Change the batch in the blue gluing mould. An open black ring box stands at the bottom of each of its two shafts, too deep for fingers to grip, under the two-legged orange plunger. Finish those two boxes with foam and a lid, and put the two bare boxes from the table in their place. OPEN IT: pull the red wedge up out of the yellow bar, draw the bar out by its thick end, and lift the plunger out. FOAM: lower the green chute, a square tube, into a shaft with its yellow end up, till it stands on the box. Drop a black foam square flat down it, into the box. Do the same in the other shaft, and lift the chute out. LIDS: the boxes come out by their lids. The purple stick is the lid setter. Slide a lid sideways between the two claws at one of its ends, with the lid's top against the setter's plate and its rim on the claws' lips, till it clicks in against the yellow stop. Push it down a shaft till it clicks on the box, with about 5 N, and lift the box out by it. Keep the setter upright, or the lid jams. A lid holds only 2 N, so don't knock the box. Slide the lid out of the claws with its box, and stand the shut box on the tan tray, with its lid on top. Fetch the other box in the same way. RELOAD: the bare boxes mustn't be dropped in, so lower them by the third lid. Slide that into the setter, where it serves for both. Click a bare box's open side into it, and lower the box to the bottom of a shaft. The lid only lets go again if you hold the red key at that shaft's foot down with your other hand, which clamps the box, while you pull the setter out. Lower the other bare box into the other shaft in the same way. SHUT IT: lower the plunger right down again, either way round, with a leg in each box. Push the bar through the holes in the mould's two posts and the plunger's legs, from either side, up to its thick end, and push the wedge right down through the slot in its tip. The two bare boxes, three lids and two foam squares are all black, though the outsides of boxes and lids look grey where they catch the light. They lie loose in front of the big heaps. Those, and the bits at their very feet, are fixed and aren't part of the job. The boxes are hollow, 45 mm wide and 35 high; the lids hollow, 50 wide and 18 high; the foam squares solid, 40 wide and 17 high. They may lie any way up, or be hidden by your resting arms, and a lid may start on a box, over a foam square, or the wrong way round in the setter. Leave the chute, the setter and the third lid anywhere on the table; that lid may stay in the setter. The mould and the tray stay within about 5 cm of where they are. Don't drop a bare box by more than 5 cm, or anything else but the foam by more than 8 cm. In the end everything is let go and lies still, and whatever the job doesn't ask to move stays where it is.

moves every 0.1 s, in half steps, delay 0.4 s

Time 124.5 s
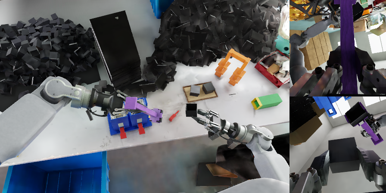C560 R546686338407477528478472407043e631684228 L500658331594535495514476596018e399606252

R470494488523494490490
R488488497509498498490
R498494499
R498494499
R498494499
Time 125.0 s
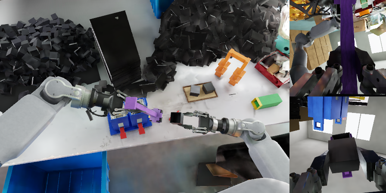C560 R533690333401493511488523403043e634683238 L500658331594534495514476596018e398608251

R500494500
R500496500
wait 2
R478510506493504496490
R456522511486510490490
R440526509484512490490
R438524506484510490490e508494508
R445520504484508490490e516488517
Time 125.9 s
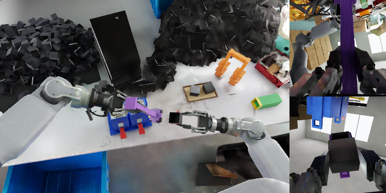C560 R532689333401493510489525404043e634683238 L500658331594534495514476596018e398609251

R452516500489506489490
R466498495493502494490
R477482492e518484517
R497484487e531472508
R509496475
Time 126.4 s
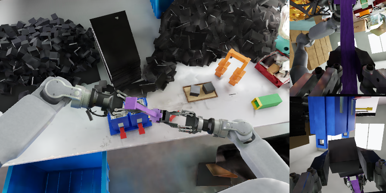C560 R519696337402506521480513403043e635683240 L500658331594534495514476596018e398609251

R503498480510492509490
R492494490521484516490 L499500504
R485496496521482516490e489512542 L498500508
R482492497519484515490e490510545 L498500508
R483488493510488509490 L500502506
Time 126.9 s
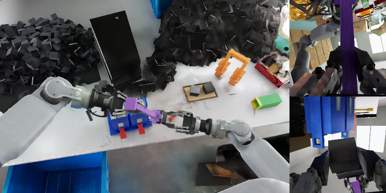C560 R517693335403507521479513403043e638680242 L501658330594534494515476596018e398609251

R482484491503494505490 L500502506
R482480489 L501502504
R480476488 L503502503
R481476487503496503490 L504502501
R483478485503494503490 L506504500
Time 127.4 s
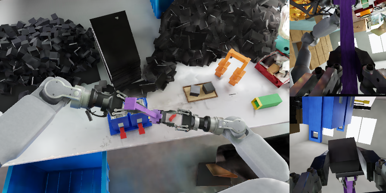C560 R515693336401495513486524404043e636682248 L500658330594534495514476596018e398609251

R486480484503494505490 L507504498
R486480482503494505490 L507504498
R486480482503494505490 L507506498
R488480482503496505490 L507506498
R488480482503496505490 L507506498
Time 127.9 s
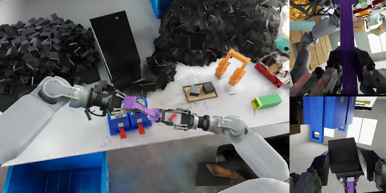C560 R514692338401496513486523404043e636682249 L499658331594534496513475596018e398609251

R488480482503496505490 L507506498
R488482482503494505490 L507506498
R488482482503494505490 L507506498
R488480482503494505490 L507506498
R488480482503496505490 L507506498
R488480482503496505490 L506506500
R492490483498500501490 L506506500
R498500485491504495490 L507506498
R504508486488506493490 L507506498
R507514488486506490490e531470492 L507506498
R511520490486506490490e533466494 L504504499
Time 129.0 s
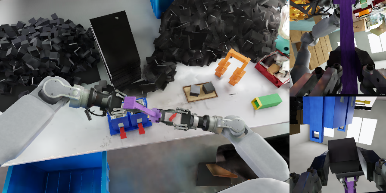C560 R514692337401496513486523404043e636682249 L499658331594534496513475596018e398609251

R513526491485506488490
R508520494489504493490
R503506497
R501504498
R501504498
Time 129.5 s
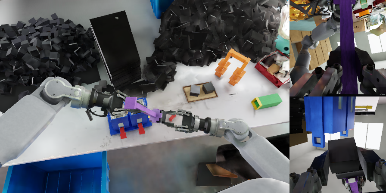C560 R516695336402505520481514403043e641677246 L500658331594534496513476596018e398609251

R501504498
R501504498
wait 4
R498498499
R496494499
R495492497
R495490495
R498492493e514484502
R502494492e516482502
R504498486
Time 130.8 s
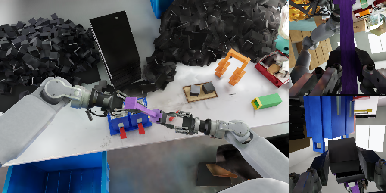C560 R516696336403507521480511403043e642676245 L500658331594534495514476596018e398609251

R506498487
R501494496507496504490
R496492501512492507490
R491492504516488510490
R488492505519488513490
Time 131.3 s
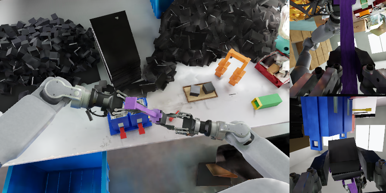C560 R516695334403507521480511403043e644674246 L500658331594534495514476596018e398609251

R490492506515490512490e482520528
R491492504512490509490e485514525
R489488501507494504490
R487482501
R484478498
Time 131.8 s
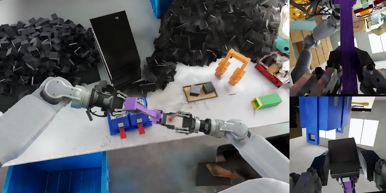C560 R516693334401497515485521403043e641677248 L500658330594534495514476596018e398609251

R483472495
R485474494503496503490 L505502497
R492484498 L503500497
R496494499
R498494499
